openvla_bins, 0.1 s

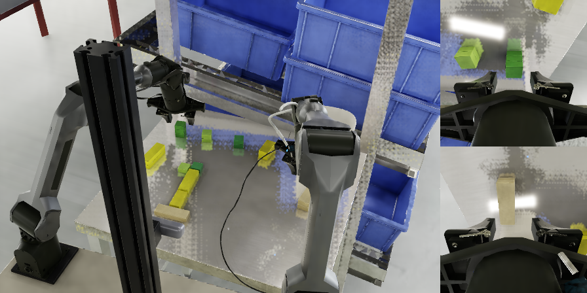R 215 67 1214, 14 66 74, -85 -31 44, 53. L -117 -80 1441, 9 52 85, -98 -11 17, 54. Camera 887, -1 -78 -62

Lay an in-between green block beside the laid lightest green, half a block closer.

130 129 128 127 128 129 161 128 128 128 128 128 128 160
